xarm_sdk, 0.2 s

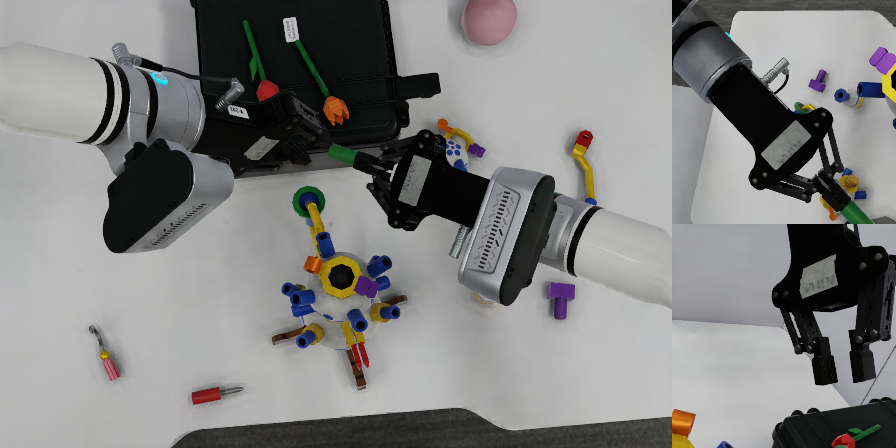R 419 -15 244, 49 75 -45, 87 -37 34, 4. L 421 42 295, 11 -66 -74, -30 69 -66, 24. Camera 160 27 977, 27 -1 -96, -5 -100 0
right.set_servo_cartesian([419.1, -14.9, 243.7, 142.6, -55.9, 99.4])
right.set_gripper_position(51)
left.set_servo_cartesian([421.4, 41.7, 295.3, -138.4, -7.2, -162.7])
left.set_gripper_position(328)

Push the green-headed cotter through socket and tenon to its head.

right.set_servo_cartesian([419.1, -15.0, 243.8, 142.7, -55.9, 99.2])
right.set_gripper_position(0)
left.set_servo_cartesian([420.5, 44.2, 304.0, -135.8, 2.4, -172.3])
left.set_gripper_position(341)
